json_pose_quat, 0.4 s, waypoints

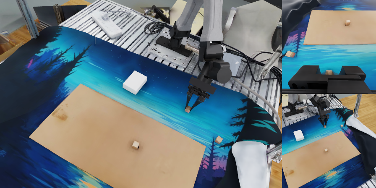R 335 214 20, 70 -1 -72, 0 -100 1, 16. Camera 855 199 680, -57 -23 -79, -49 86 10
{"arm": {"position": [0.335, 0.214, 0.020], "rotation": [0.008, 0.927, 0.001, 0.376], "gripper": 0.016}}

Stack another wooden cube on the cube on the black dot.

{"arm": {"position": [0.419, 0.160, 0.084], "rotation": [-0.014, 0.920, 0.031, 0.390], "gripper": 0.000}}
